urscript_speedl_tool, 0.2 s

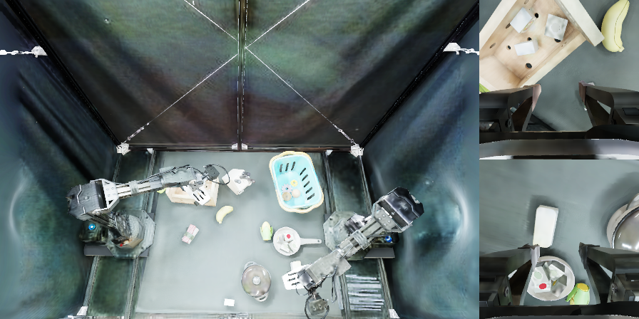R 226 1077 58, 0 100 0, -97 0 -24, 41. L -179 1081 359, -6 100 0, 67 4 -74, 48. Camera 1225, 1 90 44, 100 -1 0

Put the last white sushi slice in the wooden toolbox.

speedl(in_tool([0.000, 0.000, 0.000, 0.00, 0.00, 0.00]), a=5) # right
rq_move(84) # right
speedl(in_tool([-0.046, 0.137, -0.013, -0.01, 0.01, 0.27]), a=5) # left
rq_move(51) # left
